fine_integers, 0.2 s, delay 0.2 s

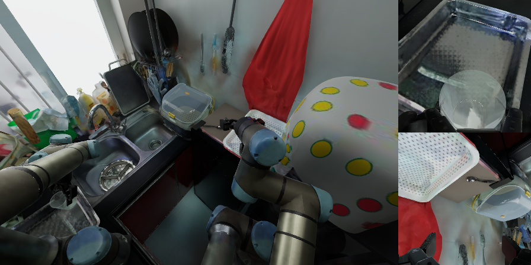R 376 -228 617, 85 1 -52, -1 100 1, 88. L 205 570 269, -54 19 -82, 33 94 -1, 69. Camera -115 -70 1104, 66 -1 -75, -2 -100 0
37649,-22765,61714,-97,21230,141,8759,20491,56978,26917,-4329,-24962,-1284,6923

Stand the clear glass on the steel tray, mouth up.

37649,-22766,61719,-97,21229,141,8760,20987,56823,26939,-3991,-24170,-1402,2830
